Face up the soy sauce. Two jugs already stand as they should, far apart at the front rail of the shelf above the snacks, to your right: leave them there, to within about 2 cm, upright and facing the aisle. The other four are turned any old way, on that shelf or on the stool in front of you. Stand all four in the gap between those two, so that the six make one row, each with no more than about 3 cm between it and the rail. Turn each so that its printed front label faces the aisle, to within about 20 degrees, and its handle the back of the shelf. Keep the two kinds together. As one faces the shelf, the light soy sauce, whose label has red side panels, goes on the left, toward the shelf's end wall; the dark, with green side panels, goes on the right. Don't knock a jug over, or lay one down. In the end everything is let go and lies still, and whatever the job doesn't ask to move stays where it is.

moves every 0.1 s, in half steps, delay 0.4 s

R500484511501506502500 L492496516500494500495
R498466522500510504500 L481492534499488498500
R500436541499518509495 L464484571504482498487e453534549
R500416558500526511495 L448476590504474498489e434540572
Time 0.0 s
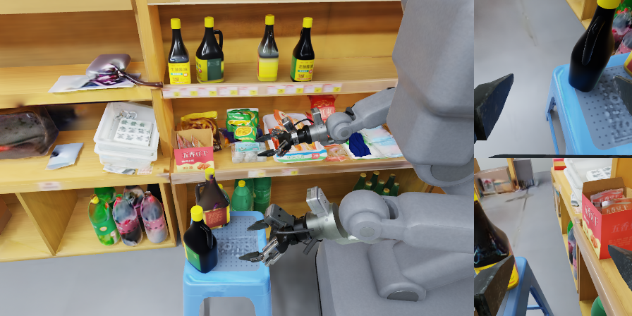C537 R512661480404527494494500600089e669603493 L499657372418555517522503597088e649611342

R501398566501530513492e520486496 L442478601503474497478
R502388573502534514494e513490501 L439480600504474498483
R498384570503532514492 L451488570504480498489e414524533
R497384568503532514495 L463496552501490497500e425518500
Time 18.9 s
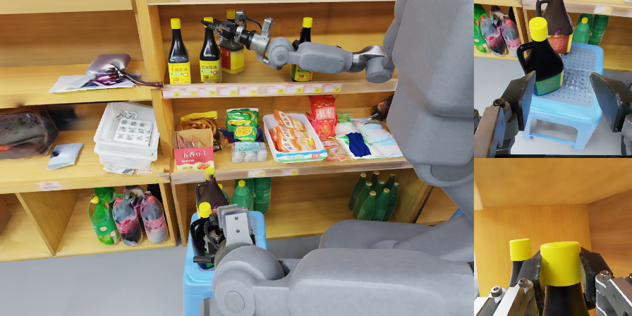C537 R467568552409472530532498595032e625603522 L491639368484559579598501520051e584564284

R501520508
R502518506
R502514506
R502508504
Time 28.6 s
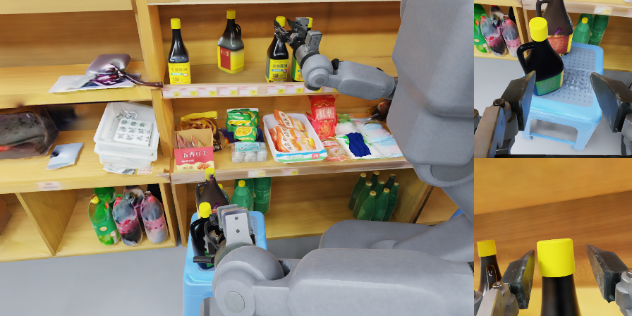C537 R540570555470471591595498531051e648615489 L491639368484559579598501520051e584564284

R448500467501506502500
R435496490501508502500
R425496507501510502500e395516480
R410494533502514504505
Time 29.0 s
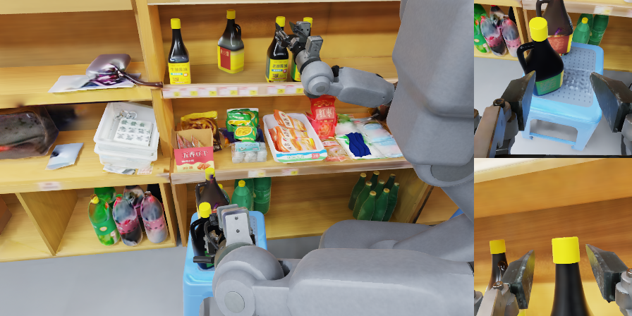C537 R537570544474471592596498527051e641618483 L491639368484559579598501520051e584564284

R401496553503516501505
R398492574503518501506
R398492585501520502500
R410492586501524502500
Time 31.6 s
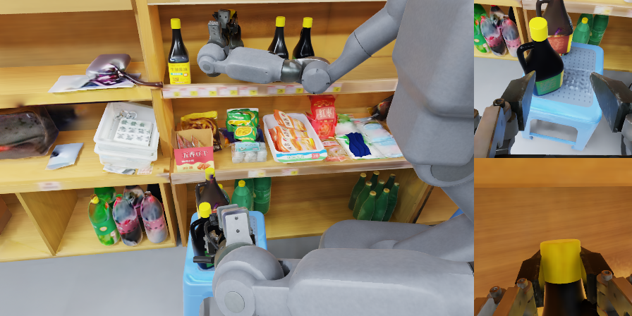C537 R494569587522471593597499477032e562597488 L491639368484559579598501520051e584564284

R499478498
R499472498
R501466497
R502468499
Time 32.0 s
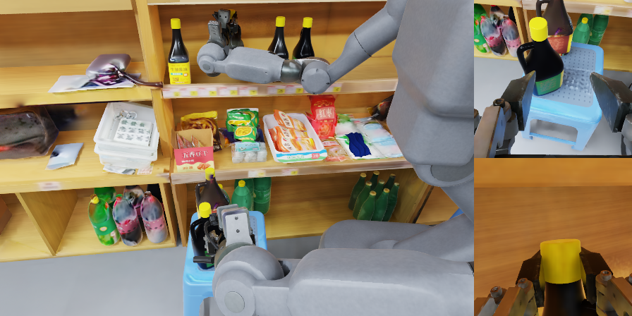C537 R494569587522472594597499477031e562597487 L491639368484559579598501520051e584564284

R504472498e496498491
R502474499e496498491
R504474498
R502472499
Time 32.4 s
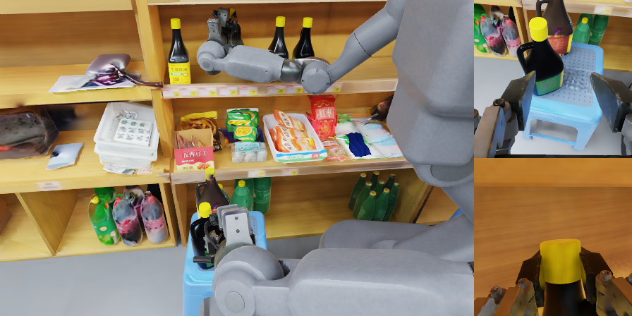C537 R493569587521474594597497478031e561597487 L491639368484559579598501520051e584564284

R502472499
R502478499
R502488499
R502494499
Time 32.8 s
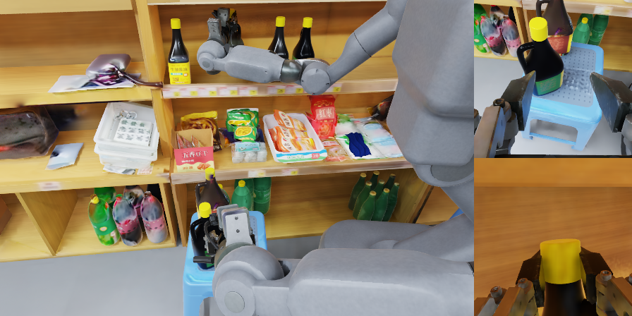C537 R493568587521474594597497478031e561597486 L491639368484559579598501520051e584564284

R500496500
hold
hold
hold
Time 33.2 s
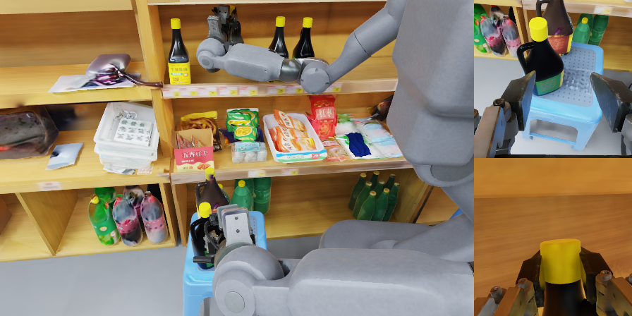C537 R494566587521473594597499477031e561596486 L491639368484559579598501520051e584564284

hold
R488500487500490500490
R479500474500482500490
R467504457500472500490
R458508450500464500490
R460506449500460500490
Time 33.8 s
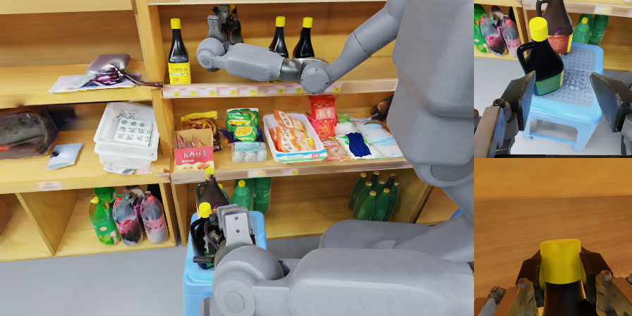C537 R493565587519472594598499479031e562598485 L491639368484559579598501520051e584564284

R466504453498460501490
R473504459498462501490
R476502462501462502490e577532546
R481502464501462502490e582526564
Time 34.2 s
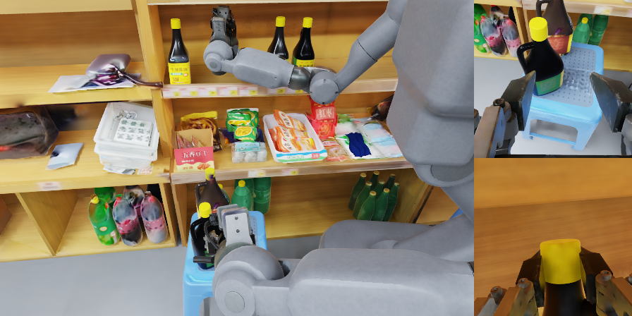C537 R483565577493472596600498507031e573606483 L491639368484559579598501520051e584564284

R482494466504460500490
R489494468503462501490
R495498472501462502490
R499498477499462503490e581504556
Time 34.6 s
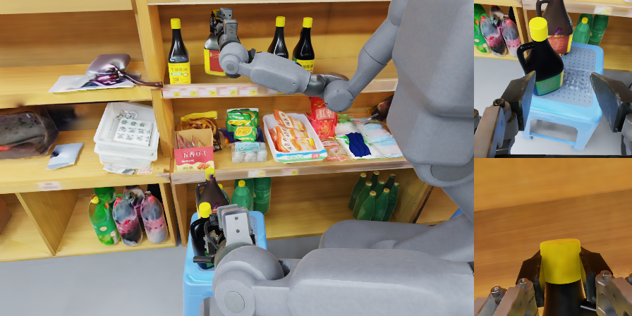C537 R477566571470473592595499531031e584612487 L491639368484559579598501520051e584564284

R505496481499464503490e582498557
R509490479503464501490
R509492479501464502490
R516492487501466502490
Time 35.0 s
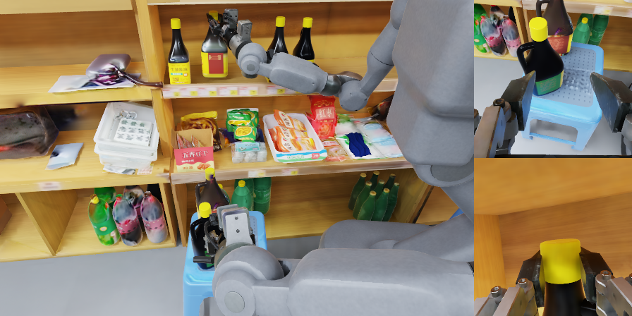C537 R473566564442473577580499560031e602615497 L491639368484559579598501520051e584564284

R518490491500466504490
R520490492500468504490
R521490494499470503490
R519500499499478503490
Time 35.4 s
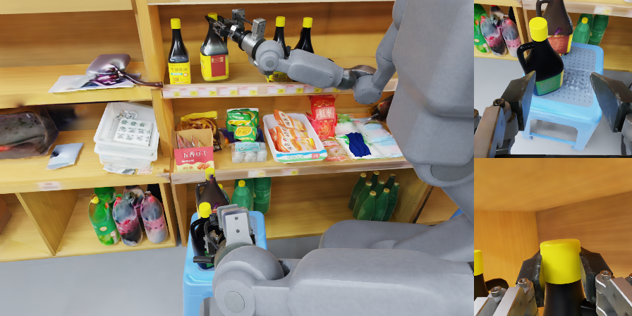C537 R472567558425474561563498577031e615613506 L491639368484559579598501520051e584564284

R517506504500486504490
R513512510500494504490
R512516514
R510508515498502501522
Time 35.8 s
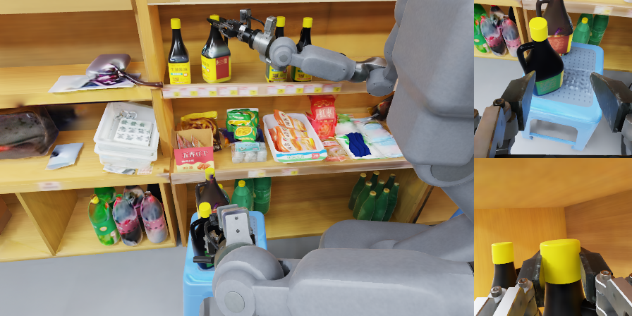C537 R473567554413474542544498590031e626610512 L491639368484559579598501520051e584564284

R508508514497504499522
R505506513497502499519
R502516510496500500508
R502518510
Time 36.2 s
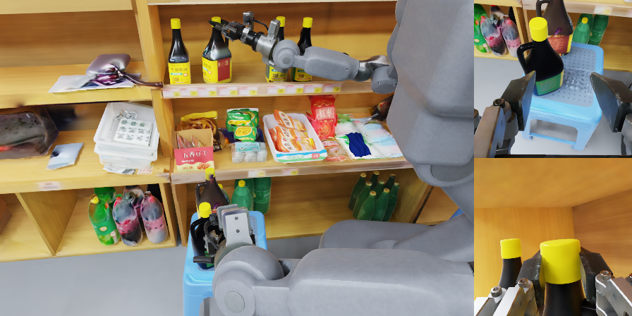C537 R474569553412472539541498591032e629609513 L491639368484559579598501520051e584564284

R503522512495502498500
R503516507
R502510506
R502506504
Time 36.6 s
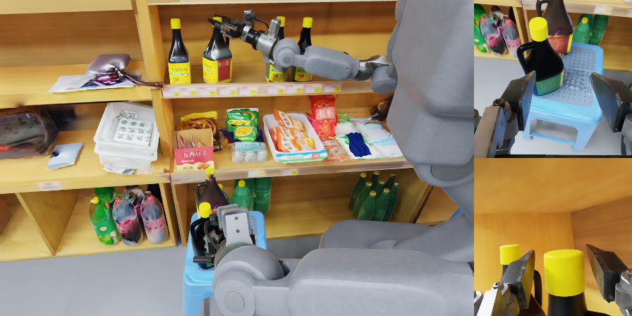C537 R475567554413470539541498591052e629609513 L491639368484559579598501520051e584564284

R502504504
hold
hold
hold
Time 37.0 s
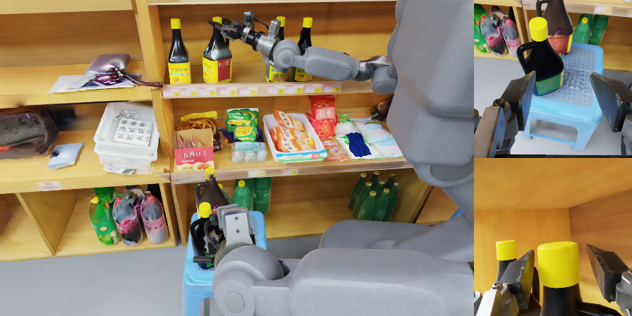C537 R475569555413471540542499591052e629609513 L491639368484559579598501520051e584564284

hold
R500500500500510500500
R503500501500520500500
R499500492498534501507
R500498494498546501507
R495498489498552501506
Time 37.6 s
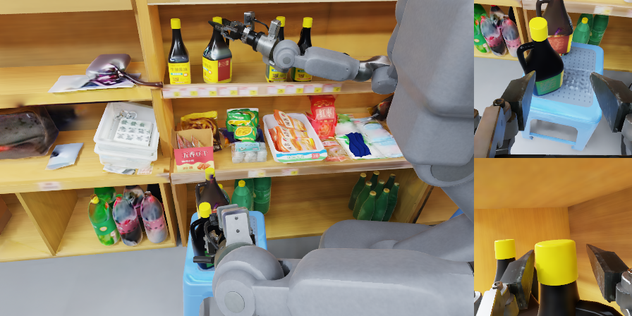C537 R476569556414472543545499589052e627611511 L491639368484559579598501520051e584564284

R494496491498554501500
R494496490497556503500
R494496491499560503500
R490498491498556501500e368470457
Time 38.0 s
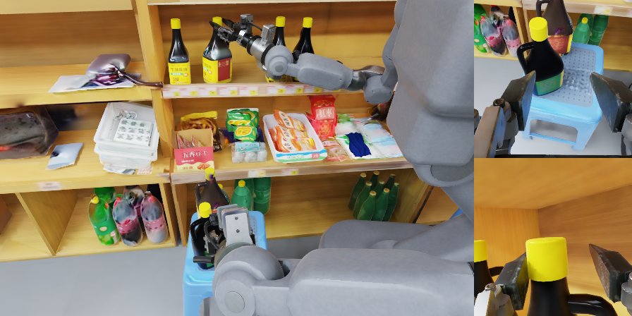C537 R478570558433472569572498569059e614615500 L491639368484559579598501520051e584564284

R489498494498550501500e376458471
R490490496502534499500
R487496495499522498500
R495496498500512500500
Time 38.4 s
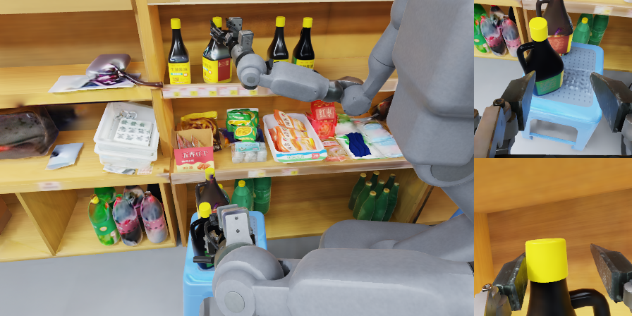C537 R481571558470472591595500531059e592615487 L491639368484559579598501520051e584564284

R493494499
R498494501
R500494500
R500494500
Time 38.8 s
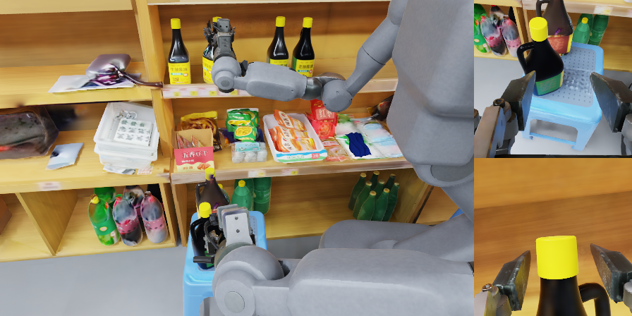C537 R480570557487472595599499513059e577610483 L491639368484559579598501520051e584564284

R500494500
hold
hold
hold
hold
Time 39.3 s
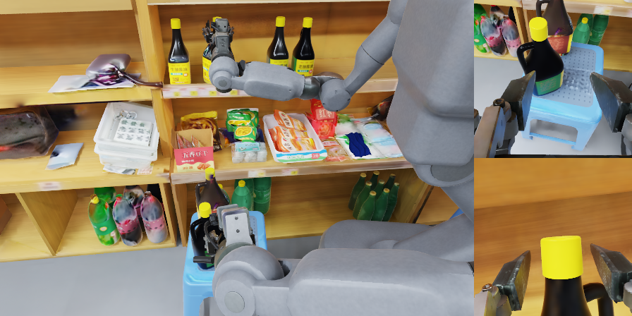C537 R480570557488472595599499512059e576609482 L491639368484559579598501520051e584564284

R500500500500500500460
R500500500500500500460
R500488500500500500460
R500476500500500500469
R500470500500500500470
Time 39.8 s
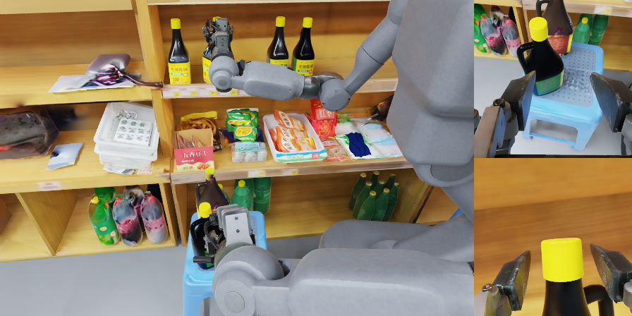C537 R480569557488472595599499512041e576609482 L491639368484559579598501520051e584564284

R501466497501500502470
R501468497
R500472496504498505490
R499476498
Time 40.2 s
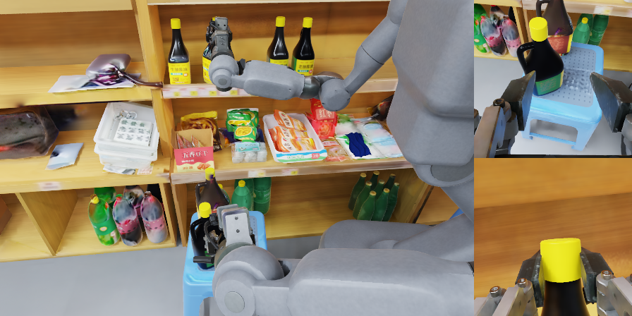C537 R480569557488474596599497512032e576609482 L491639368484559579598501520051e584564284

R501478497
R501480497
R501480497
R499482498
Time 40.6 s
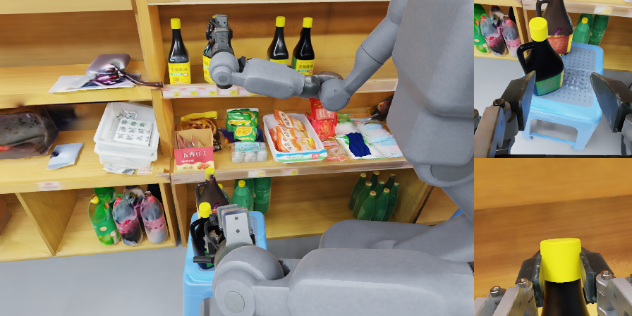C537 R480568557487474596599497512032e576609482 L491639368484559579598501520051e584564284

R499488498
R499492498
R499494498
hold
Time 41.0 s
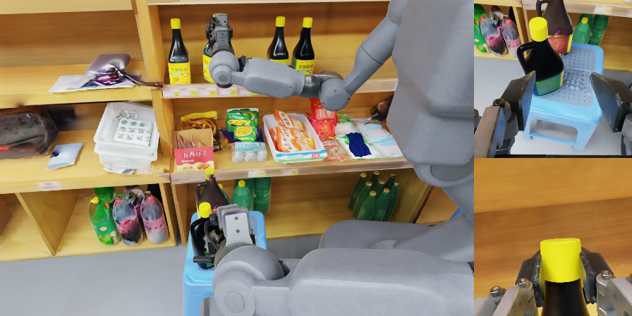C537 R480566557488473595599498512032e576609482 L491639368484559579598501520051e584564284

hold
hold
hold
R493500503500492500490
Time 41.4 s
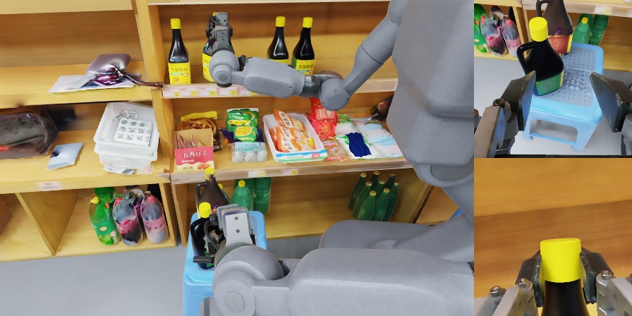C537 R480565557488472595599499513032e576609483 L491639368484559579598501520051e584564284

R485500506500484500490
R484504504498474501490
R483508500499466498490
R485506500500458500490
R487506505500454500490e592514577
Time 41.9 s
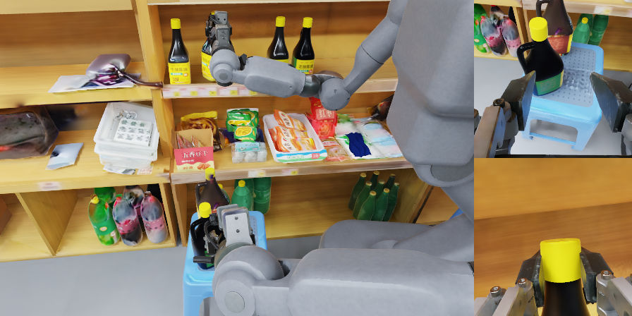C537 R477564557482472594598499518031e579610485 L491639368484559579598501520051e584564284

R495502509500460500490e586504579
R497496510503464501490
R494498507501464502490
R497502510500468500490
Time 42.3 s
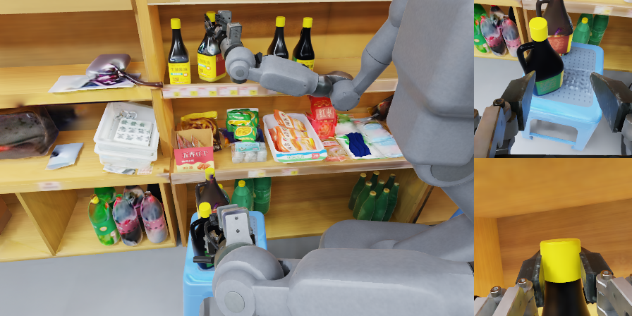C537 R471566557454474585588499547031e591613493 L491639368484559579598501520051e584564284

R499498509501468502490
R495496504499468503490
R494496500499470503490
R490494496499468503490
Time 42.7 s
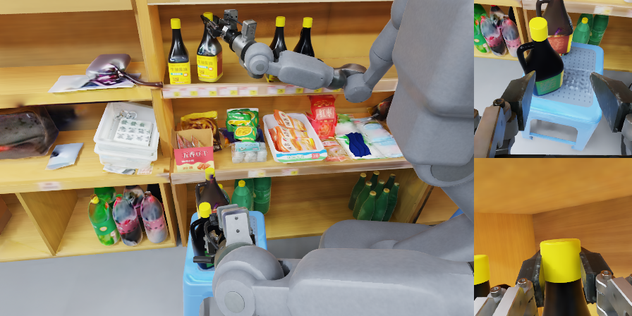C537 R468566556433473569572498569031e605612506 L491639368484559579598501520051e584564284

R489496494499470503490
R491498495499476503490
R494506502499486503490
R499516509499492503490
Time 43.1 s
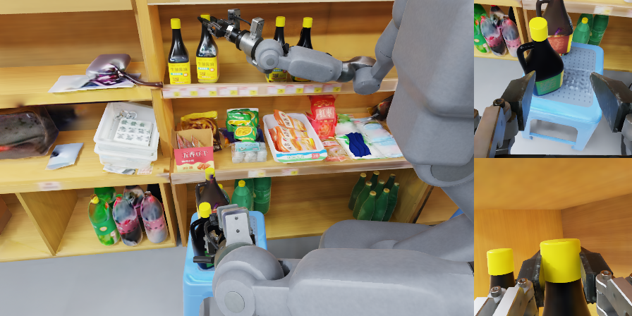C537 R463566553417473549551499586031e613609514 L491639368484559579598501520051e584564284

R503518514
R507518517
R506508515496502502522
R505508513498502501522
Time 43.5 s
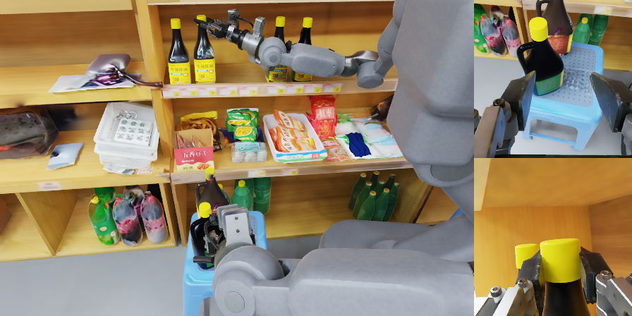C537 R461568549411472537539498592031e617606518 L491639368484559579598501520051e584564284

R505508513497502499519
R503518512495502498507
R503522512495502498500
R502524514495502498500
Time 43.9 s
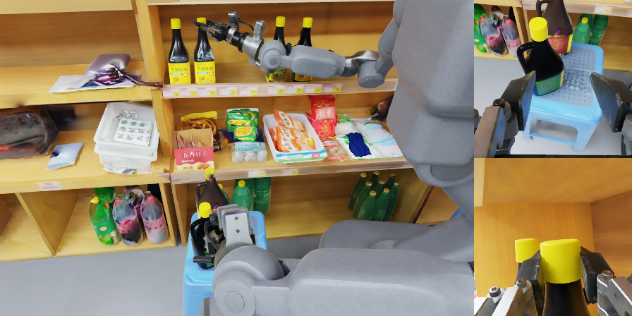C537 R461567550412470536538498592045e618606518 L491639368484559579598501520051e584564284

R502520510
R502514506
R502508504
R502504504
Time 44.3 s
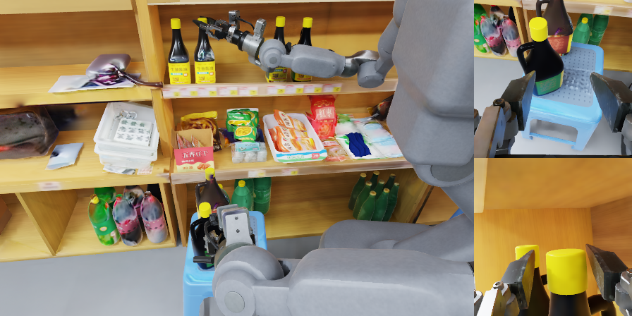C537 R461567550412470536539499592051e618606518 L491639368484559579598501520051e584564284

hold
hold
hold
hold
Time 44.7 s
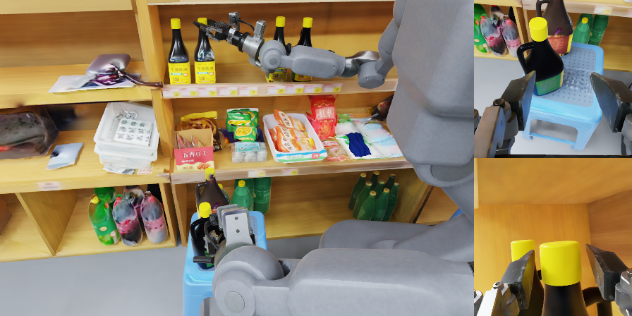C537 R462569551412471537539499592051e619607518 L491639368484559579598501520051e584564284

R519500492
R538500482
R555506467500498500500
R565514458501496497500
R562530446501490497500
R556540436499486498500
R544562417498480494500
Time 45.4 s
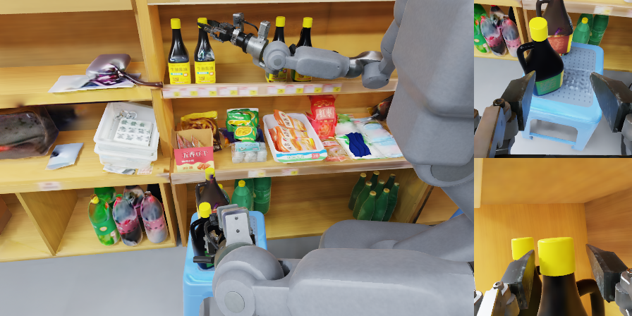C537 R470570548411472537539500592051e627606517 L491639368484559579598501520051e584564284

R537576401497474493500
R526592390498470490500
R519598387498468490500
R514600386498468490500
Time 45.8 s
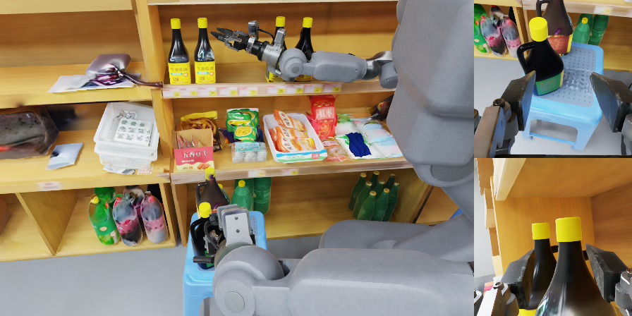C537 R479577537408473529531499595051e638605516 L491639368484559579598501520051e584564284

R510602388500468489500
R510602386500468489505
R509602389500468489505
R508602387502468488505
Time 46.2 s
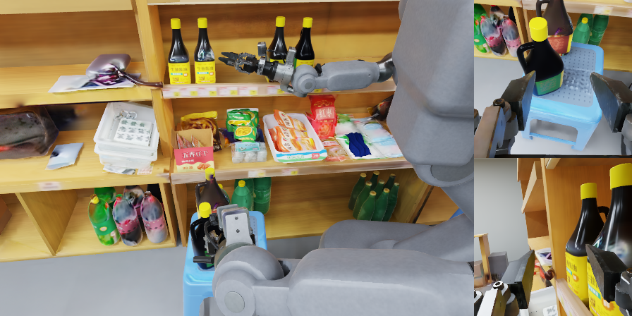C537 R483595515403479509509500600051e647603515 L491639368484559579598501520051e584564284

R506598387503468490500e482516488
R506594387501468493500e474520485
R505594390501470491500
R502594387503468490500
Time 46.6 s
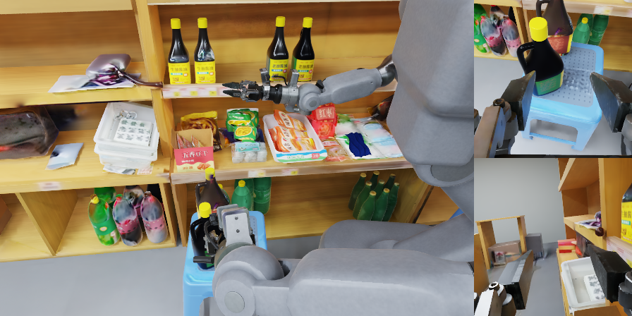C537 R485615492402486487487499599056e647604515 L491639368484559579598501520051e584564284

R501590385503468492500
R494584395504472494500
R488576401504474494500
R485554426503482497500
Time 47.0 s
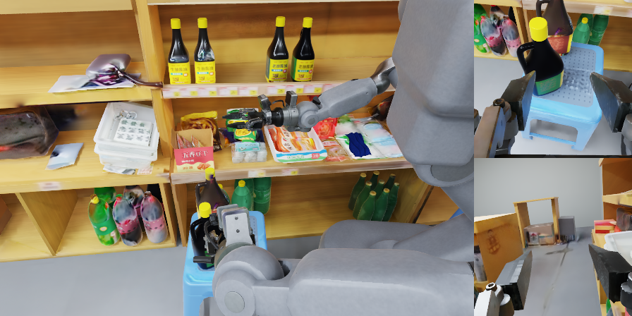C537 R487637467408493462462500592057e639608512 L491639368484559579598501520051e584564284

R483534448501488497500e465520471
R491514471500492500500e481512480
R493500492
R494496502
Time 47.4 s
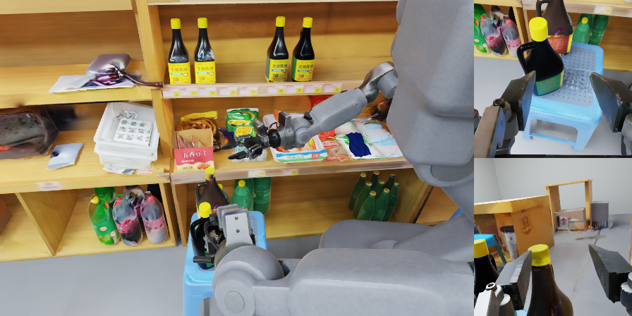C537 R485650451414497449449499586057e632612508 L491639368484559579598501520051e584564284

R497496499
R497496499
R497496499
R499496498
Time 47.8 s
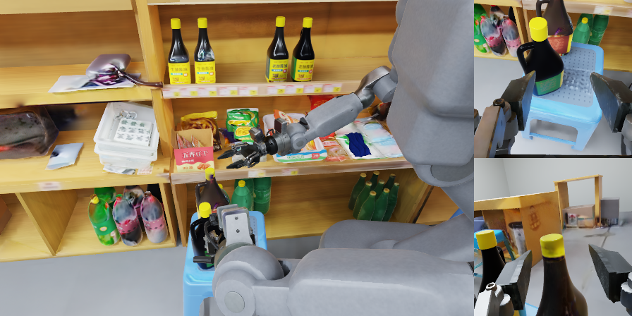C537 R484652448416498446446500584057e629613505 L491639368484559579598501520051e584564284

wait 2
R487510484501498497500
R474520467501494497500
R452522451501492497500
R436524444501494497500
R443512454
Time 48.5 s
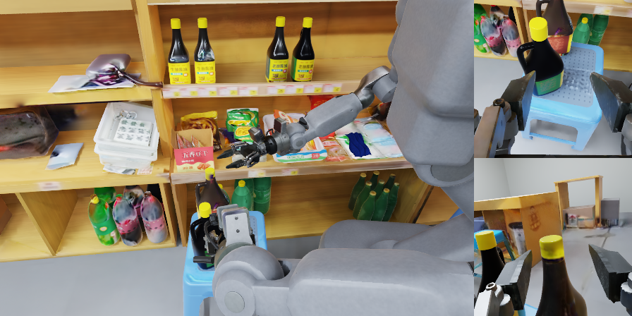C537 R483652447416498446446499584057e626614504 L491639368484559579598501520051e584564284

R456504466
R479504485500500500460
R493502492500500500460
R501506497500500500460
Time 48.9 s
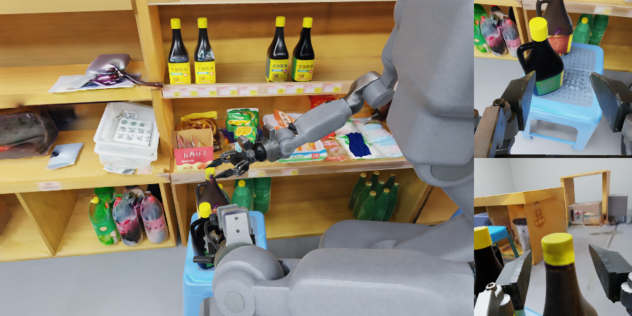C537 R472656438418499443443500582057e617616499 L491639368484559579598501520051e584564284

R501504497500500500472
R502504499502500499472
R502504499501500497473
R502488499
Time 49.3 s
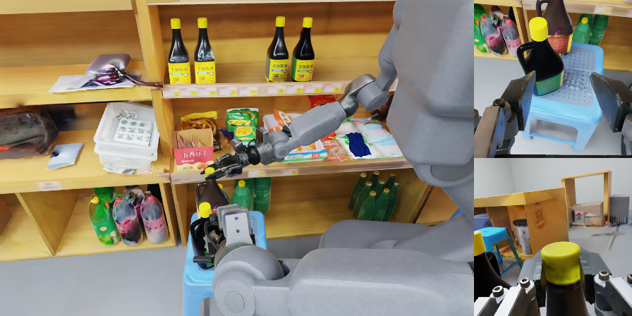C537 R470656436418499443443499582029e613617497 L491639368484559579598501520051e584564284

R502472499
R502464499
R499456498
R495458498497500508490
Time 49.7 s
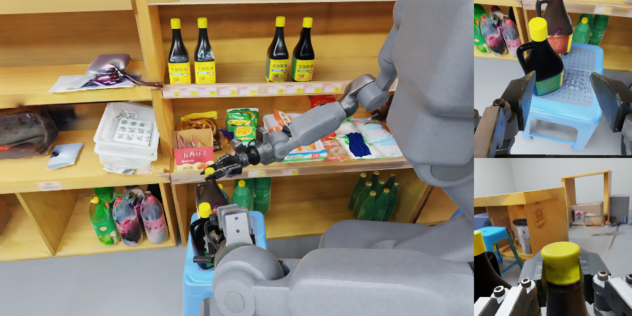C537 R470656436418500443443500582029e613617497 L491639368484559579598501520051e584564284

R491460499497500508490
R489466500497500508490
R489468500497500508490
R489466500497500508490
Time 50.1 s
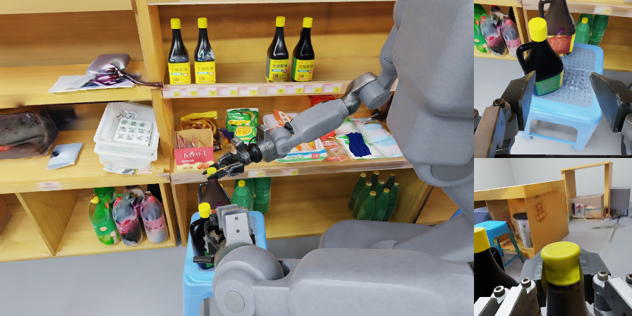C537 R471655436418503442442500582029e615616499 L491639368484559579598501520051e584564284

R489464500496500506490
R491468499498500505490
R494480500
R496494502
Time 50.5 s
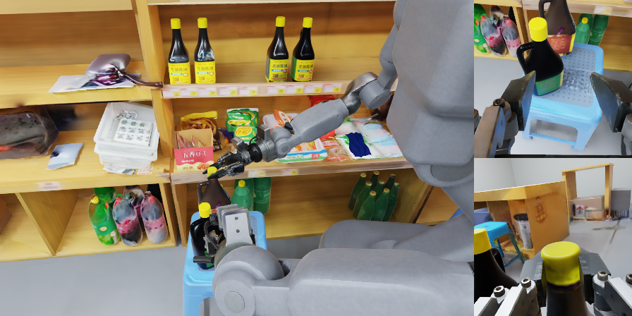C537 R471655436418503442442500582029e615616499 L491639368484559579598501520051e584564284

hold
hold
hold
hold
